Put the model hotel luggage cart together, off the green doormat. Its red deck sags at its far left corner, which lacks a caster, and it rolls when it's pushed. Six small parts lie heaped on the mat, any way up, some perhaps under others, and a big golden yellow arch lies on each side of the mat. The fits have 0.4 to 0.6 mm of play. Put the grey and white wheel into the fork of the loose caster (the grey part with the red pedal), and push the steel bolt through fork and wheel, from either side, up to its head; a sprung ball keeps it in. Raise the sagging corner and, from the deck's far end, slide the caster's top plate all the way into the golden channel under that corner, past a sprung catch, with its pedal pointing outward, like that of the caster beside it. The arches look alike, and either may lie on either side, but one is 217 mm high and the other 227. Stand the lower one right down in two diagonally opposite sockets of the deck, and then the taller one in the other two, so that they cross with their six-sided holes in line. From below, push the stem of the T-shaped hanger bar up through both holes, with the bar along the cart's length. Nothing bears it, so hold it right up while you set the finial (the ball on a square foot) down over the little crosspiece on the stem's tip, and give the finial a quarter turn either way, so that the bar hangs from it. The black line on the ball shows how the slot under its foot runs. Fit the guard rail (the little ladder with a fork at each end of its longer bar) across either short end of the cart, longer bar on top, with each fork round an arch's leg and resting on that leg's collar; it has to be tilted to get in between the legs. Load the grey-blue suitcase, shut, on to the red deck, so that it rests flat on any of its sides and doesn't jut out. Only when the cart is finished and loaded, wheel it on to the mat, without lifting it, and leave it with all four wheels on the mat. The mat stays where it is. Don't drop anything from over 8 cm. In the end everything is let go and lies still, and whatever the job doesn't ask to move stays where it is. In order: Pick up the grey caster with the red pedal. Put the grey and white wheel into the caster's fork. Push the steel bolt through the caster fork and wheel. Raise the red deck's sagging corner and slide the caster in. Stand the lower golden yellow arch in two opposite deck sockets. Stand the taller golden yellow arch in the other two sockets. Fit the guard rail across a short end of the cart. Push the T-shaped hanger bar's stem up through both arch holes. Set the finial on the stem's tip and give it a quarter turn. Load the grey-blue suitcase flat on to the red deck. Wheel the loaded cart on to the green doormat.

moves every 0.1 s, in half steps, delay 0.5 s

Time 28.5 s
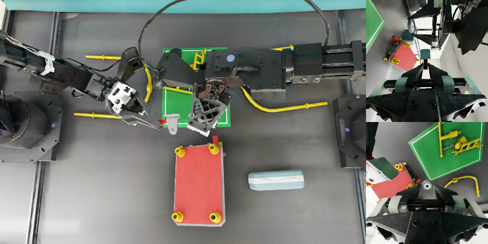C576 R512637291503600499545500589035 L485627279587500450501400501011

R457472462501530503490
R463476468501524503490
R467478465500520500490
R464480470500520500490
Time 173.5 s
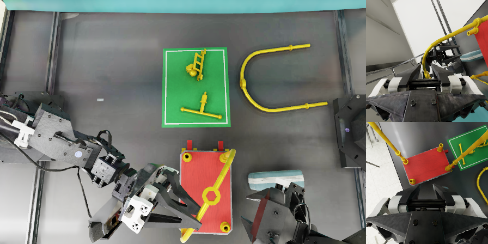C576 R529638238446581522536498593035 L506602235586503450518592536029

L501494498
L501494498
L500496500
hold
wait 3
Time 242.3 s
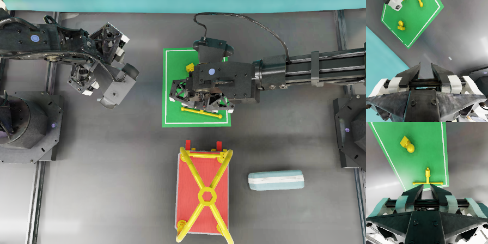C576 R508656302502599510598500479015 L455636319518595524437530428030

R502532505497500501500
R502520505
R502518505
R501516507
R501516507
R502516508
R501516510
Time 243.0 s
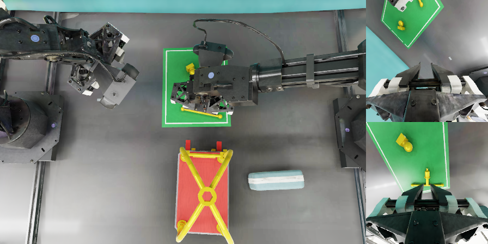C576 R508661301502600509598500480015 L455636319518595524437530428030

R501516510
R501510510
R502504508
R501500510
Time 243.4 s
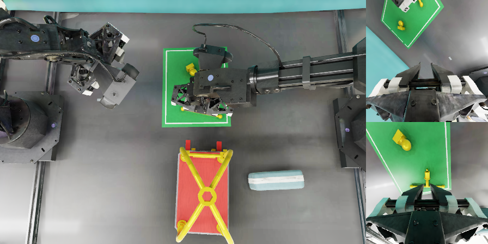C576 R508663301502600509598500480015 L455636319518595524437530428030

R501500510
R501500510
R501500510
R502500505
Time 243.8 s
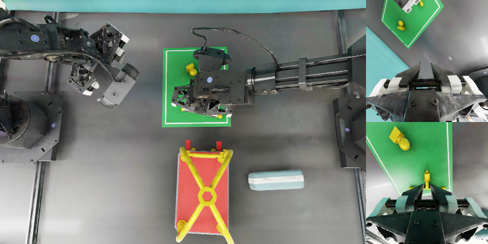C576 R508665301502600509598500480015 L455636319518595524437530428030

hold
hold
hold
hold
R498498499500500500484
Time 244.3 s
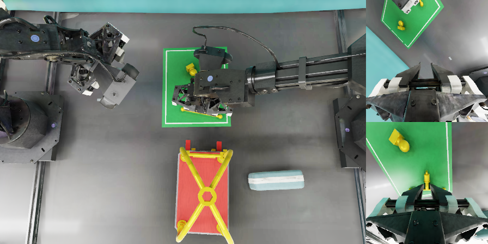C576 R508666302502600509598500480015 L455636319518595524437530428030

R500498500500500500484
R500500500500500500493
R500500500500500500493
R500500500500500500493
hold
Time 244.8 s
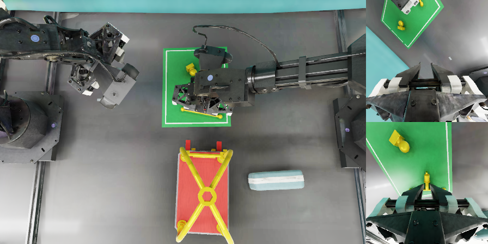C576 R508666302502600509598500480008 L455636319518595524437530428030

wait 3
R501470498
R503440499499498502493
R500436500
R510432490496488516493
R525436480492478526493
R538444473491474532493
R541454468490474534493
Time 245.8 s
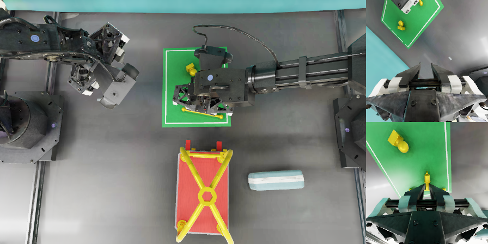C576 R510664302504600508598497480008 L456636319518595524437530428030

R539462467494474535493
R538466466495474536493
R533466466500474537493
R530468464502474538493
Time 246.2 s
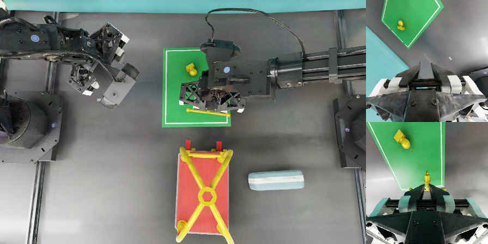C576 R514655299493600504599507492008 L456636319518595524437530428030

R526470466505476535493 L525512505506504510500
R522474464505478532493 L551526508510506522500
R517480470504484525493 L556524507510508522500
R516482472506484526493 L562524505512510523500
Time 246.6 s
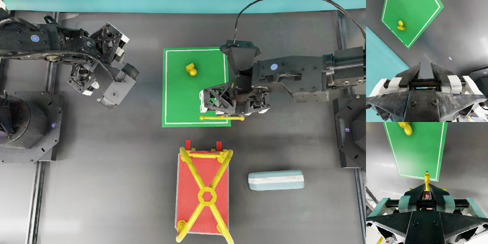C576 R522649293473596498596527509008 L456636319518595524437530428030

R514480471508482527493 L567528508513508526500
R510482474507484525493 L559524506510506522500
R510482474510484524493 L559524506512506523500
R511482472511482525493 L564524509514508524500
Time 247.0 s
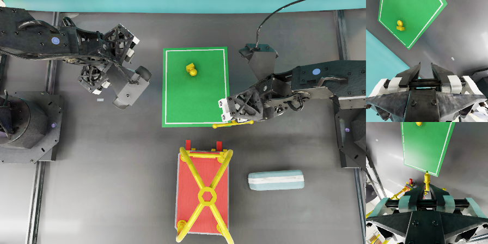C576 R526645289457590496588543521008 L460639320511596527434528430030

R510484474510484524493 L557520505513508521500
R510484471510484524493 L559522506513508521500
R511482472511484525493 L567522508514508524500
R508484474510486522493 L556518507512508523500
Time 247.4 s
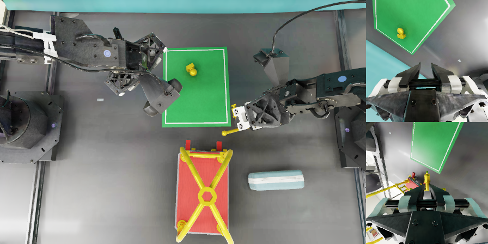C576 R529642285444583495577555532008 L472644322497594534426521436030

R508484474513486521493 L559518506512508523500
R509484473514484524493 L567518508514510524500
R508486474514486520493 L559514506513508521500
R506486473516484521493 L560512504513508521500
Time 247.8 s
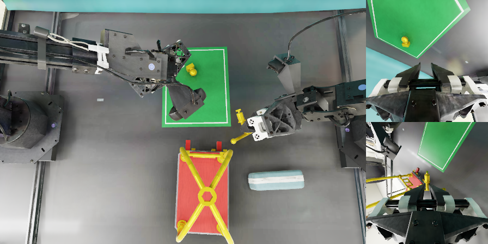C576 R532638281433574494565562544008 L483650324485590541421514440030

R504484472519484523493 L566514505514508524500
R503486474516486521493 L560510504511508520500
R506486469518486522493 L535496499507506511500
R505480466522484526493 L515484497
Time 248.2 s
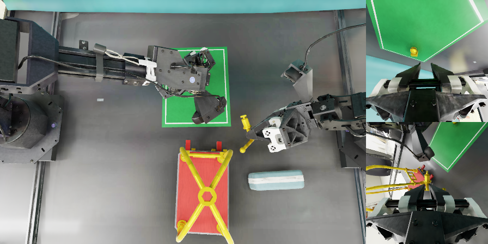C576 R534635276424565493552567553008 L493656326473583548417506444030

R504476461525482528493 L506480497
R504478461528482527493 L505480496
R501478462528484527493 L505480496
R499476461530486528493 L505480496
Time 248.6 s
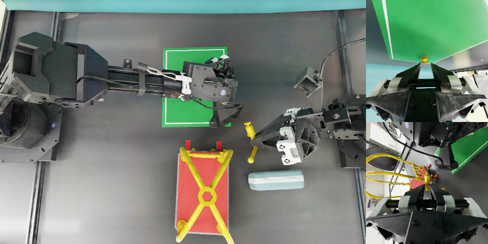C576 R535632272417555493538566565008 L502661327465576554415498447030

R499478461534488526493 L505482496
R497478457535490524493 L504484498
R496480459535492524493 L504486498
R493480459535494524493 L503486502
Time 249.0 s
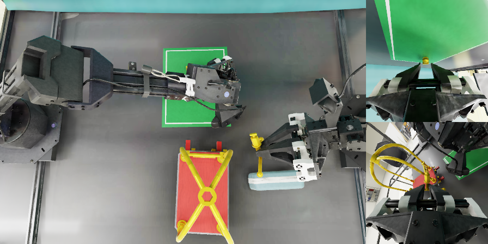C576 R536628267410543491521560577008 L502661328465576554415498447030

R489478459536496525493 L502488501
R485472457536500525493 L502492501
R480470454536502525493
R481472452536504525493
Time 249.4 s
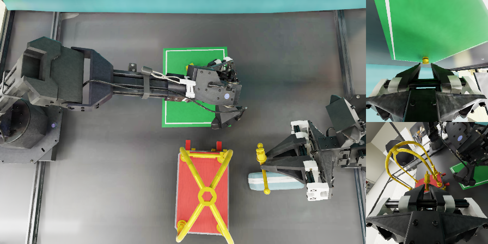C576 R536623260405529491506546589008 L503660327465576555414498448030

R468472454535508524493
R457472455533510523493
R437478469522508517493
R426486481513504510493
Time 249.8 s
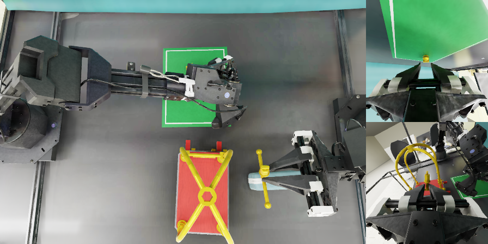C576 R535619253401516495498522598008 L503659327466576555414499448030

R445490492504502505493
R445492499
R447494495
R446494494
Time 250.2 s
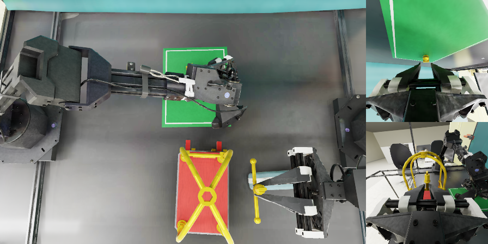C576 R528615246400504501501502600008 L503659327466576555414499448030

R462496499
R468496496
R469494494
R468494496
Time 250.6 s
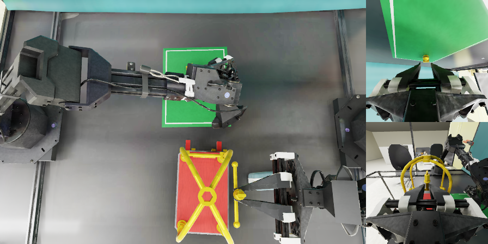C576 R519614245400503502502500600008 L503659327466576555414499448030

R471494498
R476494498
R477494496
R477494496
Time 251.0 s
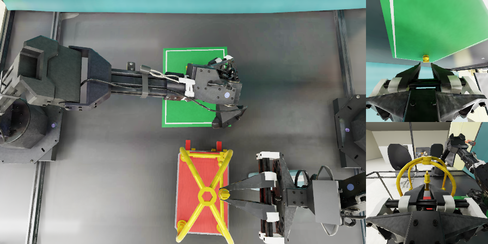C576 R513614246400503502502499600008 L503659327466576555414499448030

R477496496
R483494497
R489494496
R491494495
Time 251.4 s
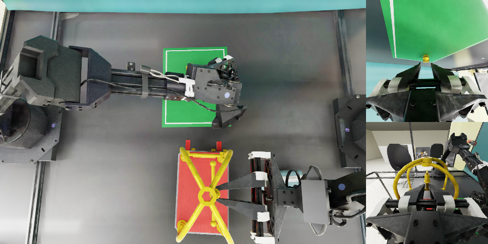C576 R510614246400503502502499600008 L503659327466576555414499448030

R493496496
R493496496
R494494499
R496494500
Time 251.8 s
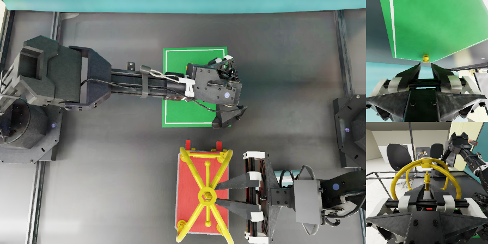C576 R508614246400503502502499600008 L503659327466576555414499448030

hold
hold
hold
hold
